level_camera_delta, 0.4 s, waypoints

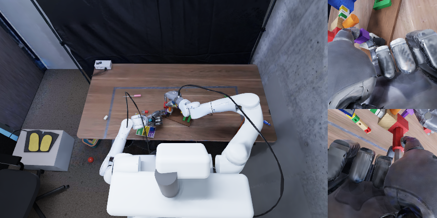R -14 1157 687, -28 96 6, 0 6 -100, 17, tips -49 -152 237, -46 -177 237, -25 -147 137, -3 -149 133, 15 -155 126. L -14 1229 646, 96 5 28, -4 100 -3, 15, tips -68 154 224, -69 179 226, -35 153 129, -16 156 127, 5 164 120. Camera 1321, -2 88 48, 100 2 0

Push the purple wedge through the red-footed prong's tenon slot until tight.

R498503491498499500483t500500500i500500500 L497500505500499501485t500500500r500500500
